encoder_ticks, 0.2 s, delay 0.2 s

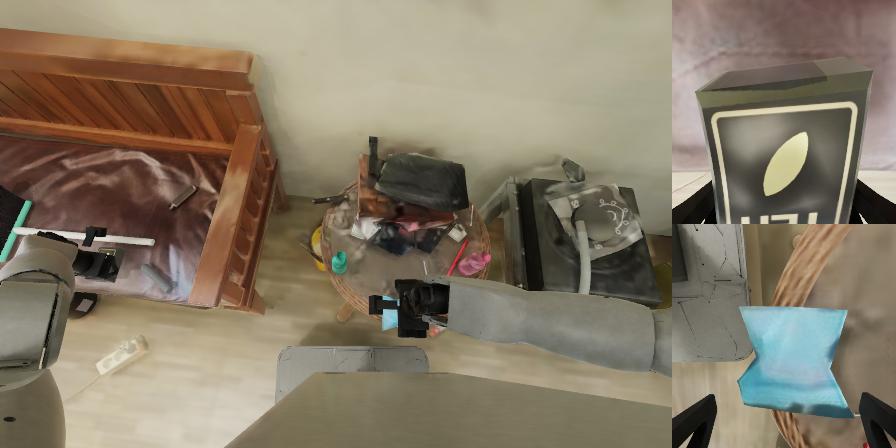R joints -28 -47 90 103 -5 -54 24, 263 -117 125, 0 7 -100, 100 -3 -1, 89. L joints 27 38 -14 -6 -10 22 43, 385 733 50, 0 2 -100, -12 -99 -2, 65. Torso joints -333. Base. Head 0 68. Camera 159 60 999, 37 0 -93, 0 -100 0
1725,1518,3074,3222,1992,1435,2321,89,2352,2484,1894,1975,1938,2301,2536,65,-333,0,0,2048,2048,2826

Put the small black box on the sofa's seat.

1726,1518,3074,3219,1992,1435,2321,90,2338,2473,1898,1975,1940,2299,2525,49,-332,0,0,2048,2048,2826
